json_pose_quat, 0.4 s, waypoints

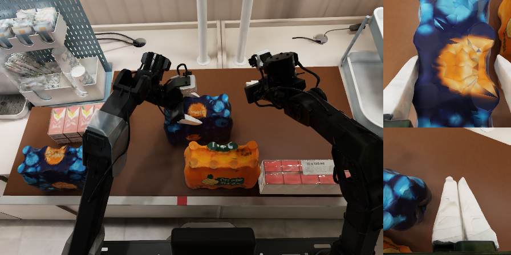R 476 -137 234, 70 29 -65, 38 -92 -1, 0. L 430 25 185, 4 -74 -68, -100 -4 -1, 85. Camera -23 3 908, 47 4 -88, -1 -100 -6
{"right": {"position": [0.476, -0.137, 0.234], "rotation": [0.084, -0.891, -0.175, -0.411], "gripper": 0.000}, "left": {"position": [0.430, 0.025, 0.185], "rotation": [0.274, 0.658, -0.637, 0.295], "gripper": 0.085}}

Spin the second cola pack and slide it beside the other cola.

{"right": {"position": [0.476, -0.138, 0.233], "rotation": [0.084, -0.889, -0.177, -0.414]}, "left": {"position": [0.425, 0.038, 0.184], "rotation": [0.250, 0.705, -0.596, 0.293], "gripper": 0.044}}
